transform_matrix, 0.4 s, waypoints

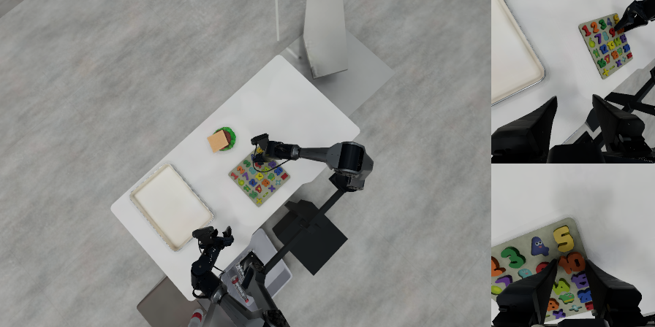R 326 -89 22, 1 1 -100, -37 -93 -1, 45. L 215 278 124, 18 -43 -88, -39 -85 34, 60. Camera 290 79 943, 9 -8 -99, -66 -75 0
right matrix: 0.930 -0.366 0.014 0.326 -0.366 -0.931 0.006 -0.089 0.011 -0.010 -1.000 0.022; gripper: 0.045
left matrix: 0.902 -0.394 0.177 0.215 -0.288 -0.855 -0.432 0.278 0.321 0.339 -0.884 0.124; gripper: 0.060

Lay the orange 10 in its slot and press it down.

right matrix: 0.928 -0.373 0.010 0.326 -0.373 -0.928 0.013 -0.086 0.004 -0.016 -1.000 0.022; gripper: 0.060
left matrix: 0.902 -0.394 0.177 0.215 -0.289 -0.855 -0.432 0.278 0.321 0.338 -0.885 0.124
